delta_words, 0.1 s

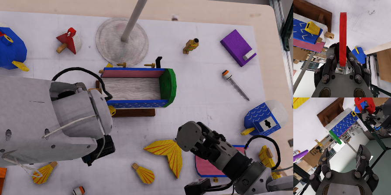R 288 687 149, -63 38 68, -70 -66 -27, 90. L 37 739 209, 3 92 40, -91 20 -37, 13. Camera 852, 26 92 28, 96 -27 0

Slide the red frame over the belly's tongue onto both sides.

R right 0 open 1 L right 1 up 3 away 16 tipaway 7 cw 5 tipleft 5 close 13
